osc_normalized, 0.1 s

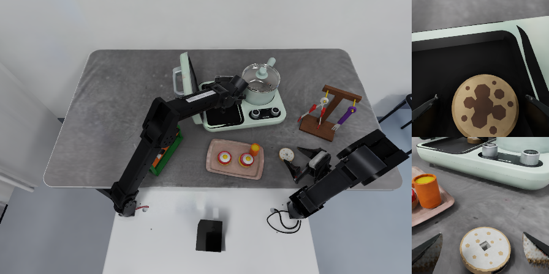R 196 -316 47, 72 63 -31, 66 -75 -1, 77. L 474 -52 62, 70 1 -71, 1 -100 -1, 78. Camera -177 5 860, 49 2 -87, 2 -100 -1

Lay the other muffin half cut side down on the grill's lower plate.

[0.024, 0.015, -0.037, -0.004, -0.001, 0.001, -0.76, 0.000, 0.000, 0.000, 0.000, 0.000, 0.000, -0.77]
